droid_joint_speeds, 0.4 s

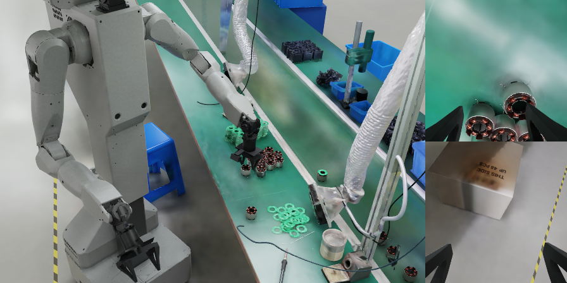R joints 5 -10 1 96 1 -37 0, 603 -291 156, 80 -9 -59, 3 -98 18, 89. L joints -16 47 -8 -100 -42 18 74, 368 427 87, 0 -1 -100, -100 -9 0, 60. Torso joints -151. Base. Camera 1448 -779 1317, -61 56 -56, 68 74 0

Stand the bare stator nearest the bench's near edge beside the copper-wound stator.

[0.00, 0.00, 0.00, 0.00, 0.00, 0.00, 0.00, 0.01, -0.16, 0.09, 0.08, -0.02, 0.05, -0.16, -0.09, 0.33, 0.000, 0.000, 0.000, 0.000]
